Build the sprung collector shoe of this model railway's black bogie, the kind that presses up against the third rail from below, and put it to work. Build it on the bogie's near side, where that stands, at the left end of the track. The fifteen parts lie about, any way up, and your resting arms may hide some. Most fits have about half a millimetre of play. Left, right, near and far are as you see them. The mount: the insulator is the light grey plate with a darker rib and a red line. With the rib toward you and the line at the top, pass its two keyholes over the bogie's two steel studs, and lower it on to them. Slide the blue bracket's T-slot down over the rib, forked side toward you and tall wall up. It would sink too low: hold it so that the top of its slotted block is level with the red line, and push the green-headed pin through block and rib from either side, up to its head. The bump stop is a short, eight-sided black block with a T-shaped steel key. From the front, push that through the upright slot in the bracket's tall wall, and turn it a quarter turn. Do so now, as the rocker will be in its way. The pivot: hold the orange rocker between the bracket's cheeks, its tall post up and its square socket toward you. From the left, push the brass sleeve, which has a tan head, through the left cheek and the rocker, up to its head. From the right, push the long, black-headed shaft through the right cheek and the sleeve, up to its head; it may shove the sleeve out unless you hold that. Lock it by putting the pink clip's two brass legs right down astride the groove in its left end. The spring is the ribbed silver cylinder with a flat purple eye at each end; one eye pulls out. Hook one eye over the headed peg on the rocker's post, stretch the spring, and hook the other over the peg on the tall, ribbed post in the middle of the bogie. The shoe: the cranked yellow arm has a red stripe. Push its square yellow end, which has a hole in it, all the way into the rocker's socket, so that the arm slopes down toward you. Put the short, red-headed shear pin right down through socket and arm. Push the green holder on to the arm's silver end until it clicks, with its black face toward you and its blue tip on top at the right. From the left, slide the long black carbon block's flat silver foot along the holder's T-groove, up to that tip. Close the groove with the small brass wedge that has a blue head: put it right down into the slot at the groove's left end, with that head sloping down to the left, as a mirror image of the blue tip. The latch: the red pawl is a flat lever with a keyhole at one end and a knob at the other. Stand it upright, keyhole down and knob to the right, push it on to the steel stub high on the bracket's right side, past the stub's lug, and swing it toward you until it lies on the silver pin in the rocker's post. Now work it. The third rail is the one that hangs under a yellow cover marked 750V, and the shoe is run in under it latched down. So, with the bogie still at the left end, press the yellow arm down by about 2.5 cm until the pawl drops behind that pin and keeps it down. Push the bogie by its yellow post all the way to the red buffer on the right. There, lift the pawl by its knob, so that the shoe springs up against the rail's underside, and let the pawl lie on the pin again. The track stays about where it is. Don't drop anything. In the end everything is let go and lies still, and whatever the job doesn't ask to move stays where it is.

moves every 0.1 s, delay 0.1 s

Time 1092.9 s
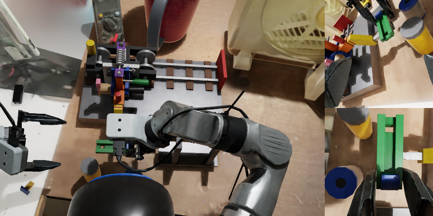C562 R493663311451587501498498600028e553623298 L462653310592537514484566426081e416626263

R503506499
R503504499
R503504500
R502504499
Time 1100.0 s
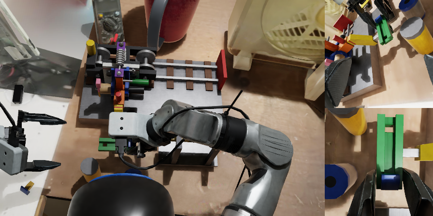C562 R494665314451587502499497600028e554623297 L462653310592537514484566426081e416626263

R499499507
R499500504
R499500502
hold
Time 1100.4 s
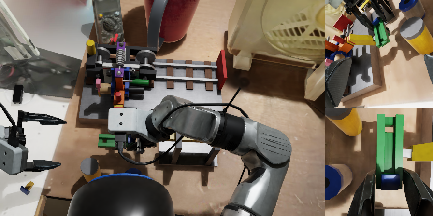C562 R493665316451587502499497600028e553623298 L462653310592537514484566426081e416626263

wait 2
R500500503
R500500505
R500500507
R500499507
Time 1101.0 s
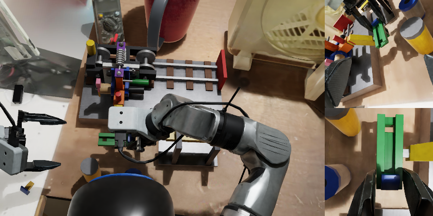C562 R493665317451587502499497600028e553623298 L462653310592537514484566426081e416626263

R500499505
R500499503
R500499502
R500499502
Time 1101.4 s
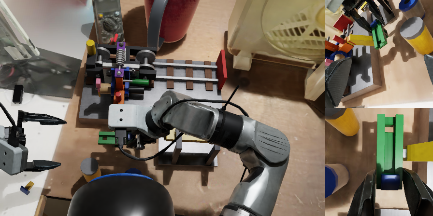C562 R493665317451587500498499600028e553622298 L462653310592537514484566426081e416626263

R500499502
R500499502
R500499502
R499499502
R500499502
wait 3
R501499501
R501498501
R502498500
R502498500
R501499500
R500500500
R500500501
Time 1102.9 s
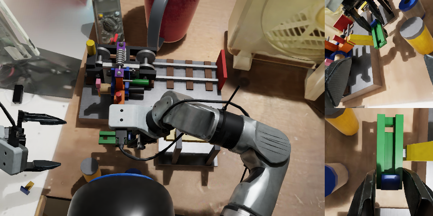C562 R494665317452587501498498600028e553622298 L462653310592537514484566426081e416626263

R499501501
R498501501
R498501501
R498500501
R498499501
R499498501
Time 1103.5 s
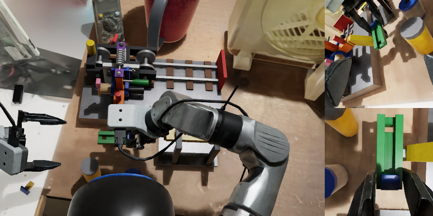C562 R493665318451587501498498600028e552622298 L462653310592537514484566426081e416626263

R499497501
R500497501
R500496501
R501497501
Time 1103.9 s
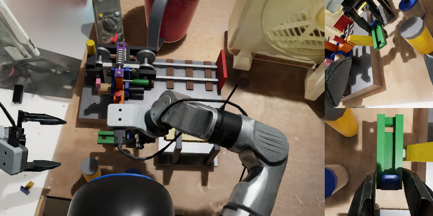C562 R493665317452588500498498600028e552622298 L462653310592537514484566426081e416626263

R502498502
R502498502
R501499502
R500500502
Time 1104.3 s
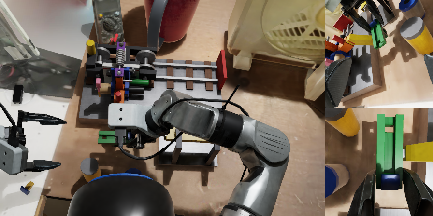C562 R493665317451587500498499600028e552622298 L462653310592537514484566426081e416626263

R500501503
R500501503
R500501502
hold
hold
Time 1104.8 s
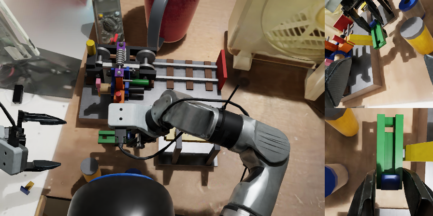C562 R493665318451587500498498600028e552622298 L462653310592537514484566426081e416626263

hold
R500500503
R500500504
R500500506
R500500505
R500500504
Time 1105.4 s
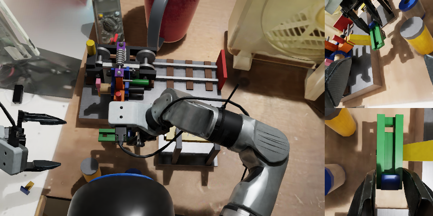C562 R493665319451587501498498600028e552622298 L462653310592537514484566426081e416626263

R500499503
R500498503
R500498503
R500498503
R500498503
R500498503
R500498503
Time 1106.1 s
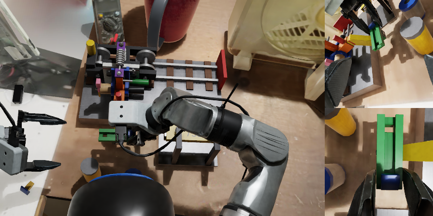C562 R493665319451587500498499600028e552622298 L462653310592537514484566426081e416626263

R499499503
R499499503
R500499502
R500499502
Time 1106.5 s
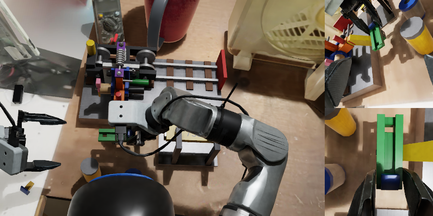C562 R493665319452588500498499600028e552622298 L462653310592537514484566426081e416626263

R500499502
hold
R499500501
R500500501501500500514
R500500501501500500511
R500500500500500500509
R500501496
R500501496
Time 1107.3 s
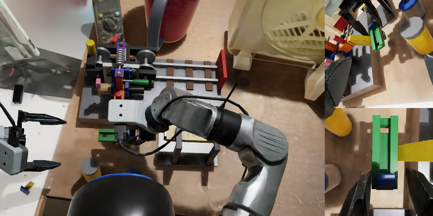C562 R493665320452587502499497600038e552622298 L462653310592537514484566426081e416626263

R500501496
R500501496
R500501496
R500501496
R500501496
R500501497
R500501497
R500501497
R500501497
R500501497
R500501497
R500501497
R500501498
R500501498
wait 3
R503495498 L491507518496492495460
R506489499 L482514537492485490460
R512479499 L478518545489480484472
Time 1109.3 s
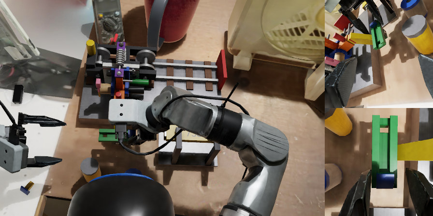C562 R494664320452588502499497600038e553621298 L461655313592535516489564424059e417628265

R515472499 L478516543488478482491
R513469493500505509540 L482512536487479480500
R509469488500510517540 L485509532486480479500
R502471485500511523529 L487506527484482478500
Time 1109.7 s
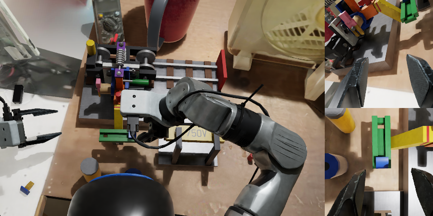C562 R499654320448585505503496600062e557617294 L456661326593518533521549415041e419638272

R496472485500510524510 L487502524484483478500
R494477488500507521500 L483499522483482480500
R493481491500506517500 L480499521481482481500
R494489495499503510500 L474499518480481484500
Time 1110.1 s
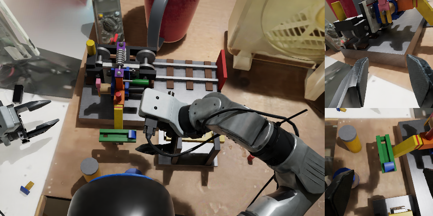C562 R500646316429569514517498599081e566620287 L451663334586504551549522416041e420642272

R497495497499501505500 L469499516480479486500e493493485
L465501514481477491500e491489481
L466500513482476494500
R500502500 L471500512484476498500
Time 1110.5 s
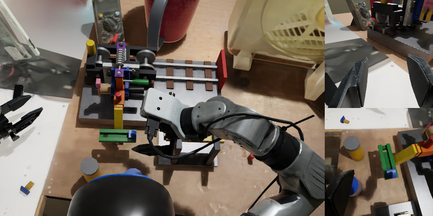C562 R498644315425565515518498598081e568620285 L439664340569508572572494431041e418639267

R501502500 L473506510483474499500
L481510508485473502500
L485514505486472505500
L491514499489473508500
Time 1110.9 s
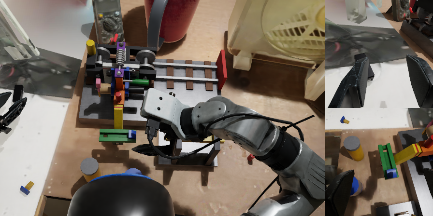C562 R498644315425565515518498598081e568620285 L429666343541523588591484461041e416632263

L493512496491474510500
L495507493494479510500
L496503491496483510500
L498500494498491507500
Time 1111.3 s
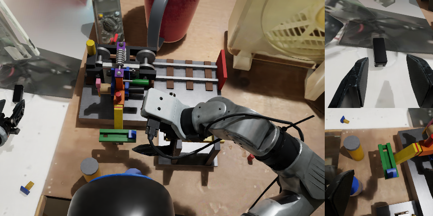C562 R498644315425565515519499598081e568620285 L426670342510536593599491493041e415628260

L501498498500497504500
L501498500
L501497500
L501498500
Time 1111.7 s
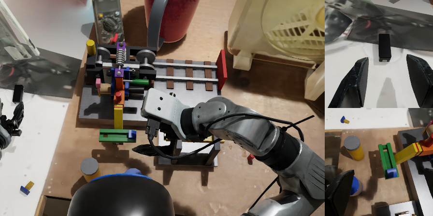C562 R498644315425565515519499598081e568620285 L425671340503537593600495499041e415627259

L501498501
L500497501
L501497501
L501497501
L501497501
L501497501
L501497501
L500497501
L501501504497501502500
L502504507492500501500
L501507509489500501500
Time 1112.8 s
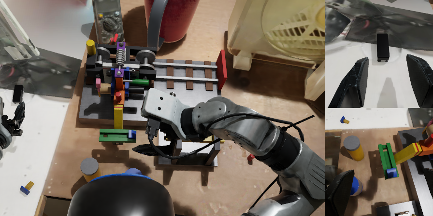C562 R499644315425565515519499598081e568620285 L426671341504539592600495498041e415628260

L499509509488499500500
L499509511492499501500
L498508513496499501500
L497505513
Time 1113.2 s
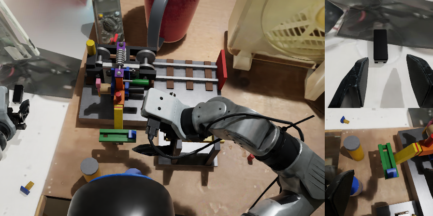C562 R499644315425565515519499598081e568620285 L427674344503550586600495499041e416629264

L497502512
L498500510
L499499508
L499497506
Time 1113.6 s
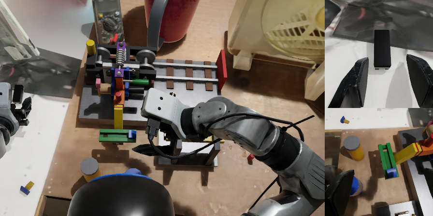C562 R499644315425565515519499598081e568620285 L427677347502552586600495500041e417631267

L499496505
L500496504501501501460
L500496503501501500460e500505499
L500496503501501500474e500505498
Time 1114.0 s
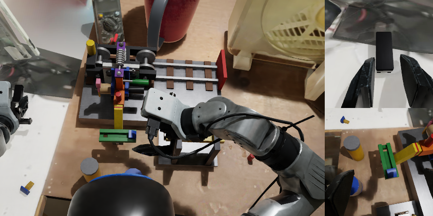C562 R499644315425565515519499598081e568620285 L426677348502551586600495500022e417632267

L501496502501501501483
L501496502501501501483
L501496502502500501483
L500496502
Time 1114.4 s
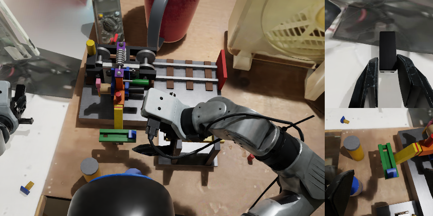C562 R499644315425565515519499598081e568620285 L426677348503552586600495500018e417633267

L500496502
L501496502
L501496502
L501496503
L501497502
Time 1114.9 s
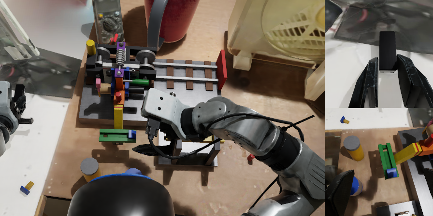C562 R499644315425565515519499598081e568620285 L426677348502551586600496500018e417633267

L500497502
L500497501
L500497502
L500497502
L500497502
L500497501
L500497501
L500497501
L499497501
L500498501
L499490501
L499482501
L511483501499510501490
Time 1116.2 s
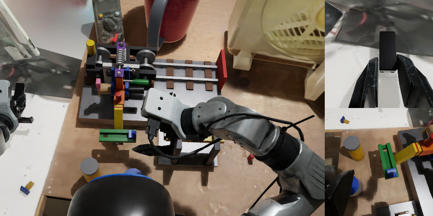C562 R499644315425565515519499598081e568620285 L426675349502550586600496500018e417633267

L521489501498520502490
L527493498497527504490
L525494495496529506490
L527494491495530507490
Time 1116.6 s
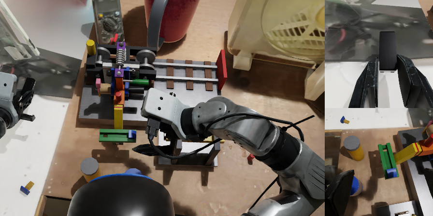C562 R499644315425565515519499598081e568620285 L434670349522551583597498476018e417630267

L525494488495529507490
L526493485495529507490
L526492483495530507490
L526492480495530507490
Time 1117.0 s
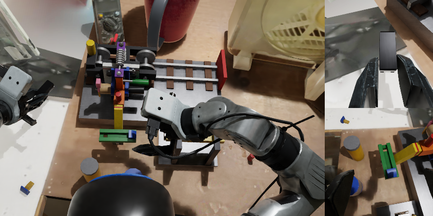C562 R499644315425565515519499598081e568620285 L444666345546557568582504442018e418628269

L525492477494530507490
L523493473493529506490
L522493470492529506490e502501506
L521495467492529506490e502502506
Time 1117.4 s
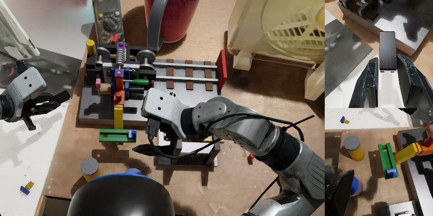C562 R499644315425565515519499598081e568620285 L453663337563565544554504416018e419626271

L523492467494530505490
L524491467497529505490
L525494467498529505490
L521497472499524504490
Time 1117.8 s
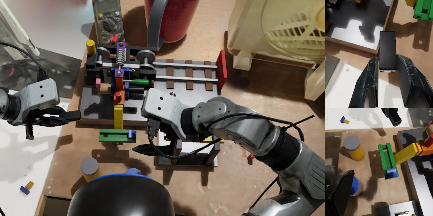C562 R499644315425565515519499598081e568620285 L461660326568571516522501402018e419626273

L517499477500519503490
L509501486500511502490
L505501493500506501490
L502500498
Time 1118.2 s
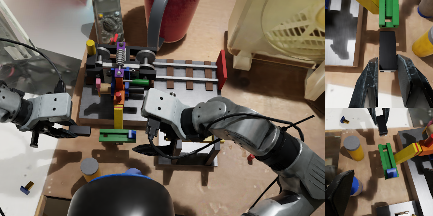C562 R499644315425565515519499598081e568620285 L466660319568574502502501400018e420626274

hold
hold
hold
hold
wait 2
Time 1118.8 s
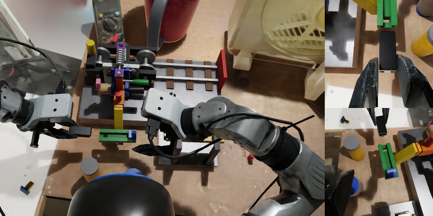C562 R499644315425565515519499598081e568620285 L466660319567574501500501400018e420626274

hold
L502502500501500496490
L503503500502500493490
L504504500503499491490
L504502502504499490490
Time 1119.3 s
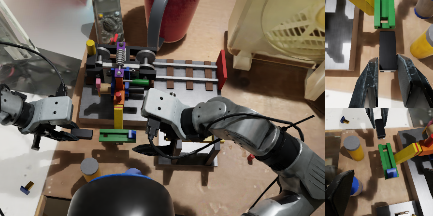C562 R499644315425565515519499598081e568620285 L467662318571571501500501400018e419627273

L504500502503499493490
L505498502502500496490
L505497502
L505498501
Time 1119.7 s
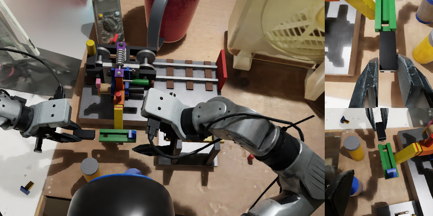C562 R499644315425565515519499598081e568620285 L468662318575566503501503400018e419628272

L503498501
L502498501
L501498501
L501498501
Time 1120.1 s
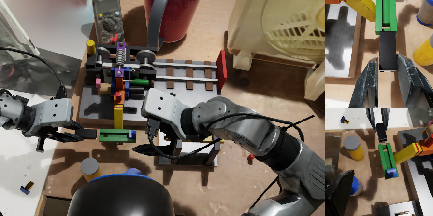C562 R499644315425565515519499598081e568620285 L469662319575566503501503400018e419628273

L501498501
L501498501
L501498501
L500498501
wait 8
L502500500
L504500500
L506500500
L507500500501499501490
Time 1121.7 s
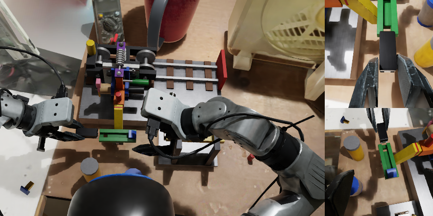C562 R499644315425565515519499598081e568620285 L470662319576565503501504400018e419628273

L507500500
L507500499
L504500500
L503500501
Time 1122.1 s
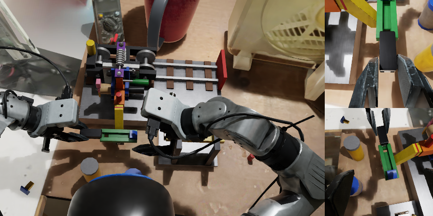C562 R499644315425565515519499598081e568620285 L472662319575566504502505400018e419628273

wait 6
L499499501
L497499501
L496500501
L495500501
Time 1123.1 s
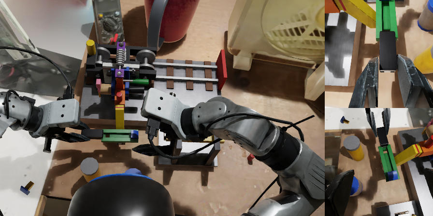C562 R499644315425565515519499598081e568620285 L473662319575566504501504400018e419628273

L497500501
L499501500
L501501500
L503500500
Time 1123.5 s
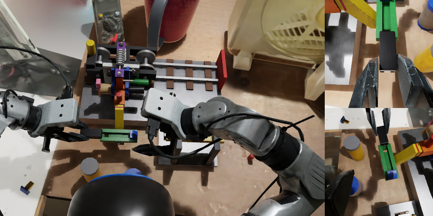C562 R499644315425565515519499598081e568620285 L472662319575566504501505400018e419628273

L502500501
hold
hold
hold
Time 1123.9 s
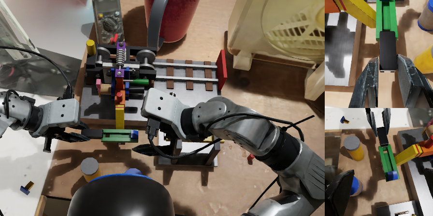C562 R499644315425565515519499598081e568620285 L473662319575566504501504400018e419628273

L500500501
L499500501
L498501501
L498501502
L497501502
L497501502
L498500502
L498499503
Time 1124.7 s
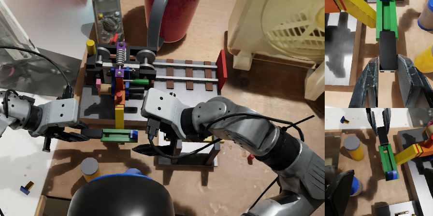C562 R499644315425565515519499598081e568620285 L472662319575566503501504400018e419628274

L499499502
L499498502
L499497502
L499497501
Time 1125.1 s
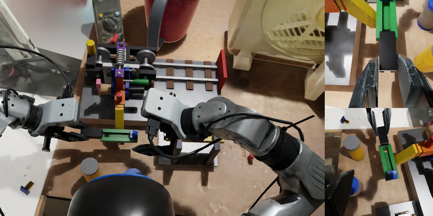C562 R499644315425565515519499598081e568620285 L472662319575566503501504400018e420628274

L500497500
L500497500
L500497499
L500498498
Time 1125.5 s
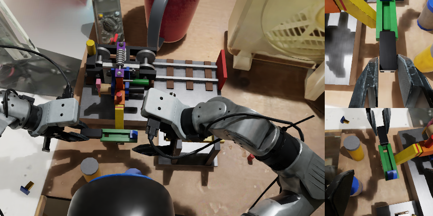C562 R499644315425565515519499598081e568620285 L472661319575566503501504400018e419628273

L500499498
L500500498
L500501499
L500502499
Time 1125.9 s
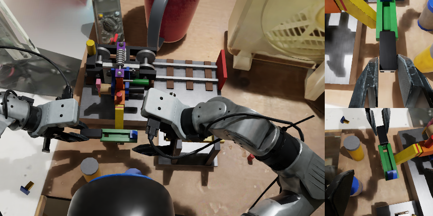C562 R499644315425565515519499598081e568620285 L472661318575566505502505400018e419628273

L500502499
L500503499
L500503500
L500503501
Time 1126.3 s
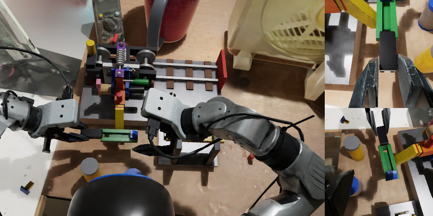C562 R499644315425565515519499598081e568620285 L472662319575566505502505400018e419628273

L499503501
L499502502
L499501502
L499500501
